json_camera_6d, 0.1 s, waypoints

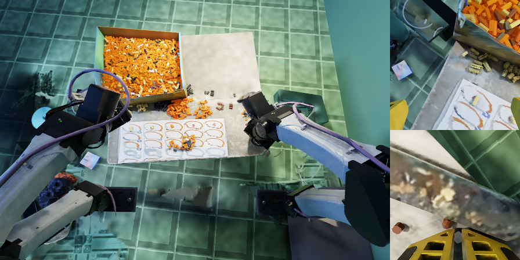R 224 17 727, 12 14 98, 72 67 -19, 6. L -278 -35 628, -26 -20 94, 84 -52 13, 94. Camera 725, -1 -25 -97
{"right": {"position": [0.224, 0.017, 0.727], "rotation": [0.683, -0.730, 0.016, 0.719, 0.669, -0.185], "gripper": 0.006}, "left": {"position": [-0.278, -0.035, 0.628], "rotation": [-0.466, -0.832, -0.302, 0.844, -0.520, 0.129], "gripper": 0.094}}

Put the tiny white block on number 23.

{"right": {"position": [0.213, 0.010, 0.699], "rotation": [0.677, -0.736, 0.013, 0.724, 0.663, -0.190], "gripper": 0.001}, "left": {"position": [-0.278, -0.034, 0.628], "rotation": [-0.473, -0.826, -0.308, 0.838, -0.529, 0.131], "gripper": 0.094}}
